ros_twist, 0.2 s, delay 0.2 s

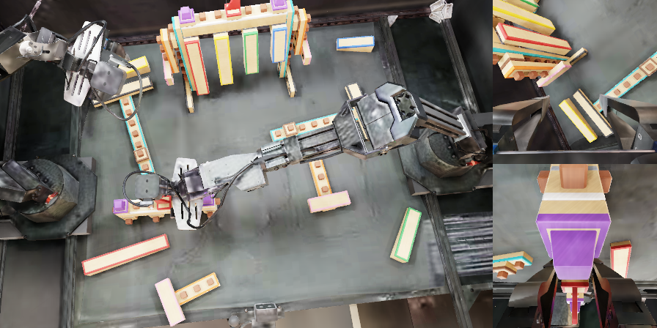R -59 180 54, 2 50 -87, -100 3 0, 31. L 188 248 220, 23 -45 -86, -77 45 -44, 63. Camera -273 25 910, 32 -2 -95, -11 -99 -1

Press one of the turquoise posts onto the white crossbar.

right_twist: {linear: {x: -0.006, y: -0.011, z: 0.054}, angular: {x: 0.00, y: 0.00, z: 0.00}}
right_gripper: {position: 0.000}
left_twist: {linear: {x: -0.156, y: 0.017, z: -0.191}, angular: {x: 0.52, y: 0.37, z: -1.09}}
left_gripper: {position: 0.064}
